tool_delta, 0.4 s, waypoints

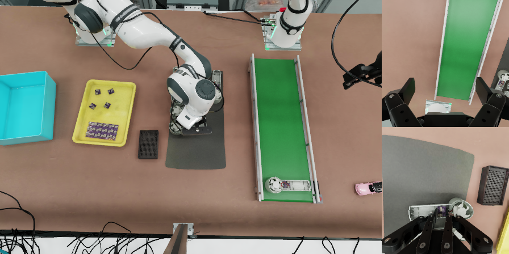R -4 993 347, -16 99 -2, -98 -16 -9, 25. L 491 574 326, 5 100 4, -99 6 -11, 88. Camera 1039, 1 95 32, 100 -1 0

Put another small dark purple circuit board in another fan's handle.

R500503499500500500475 L500500500500500500501
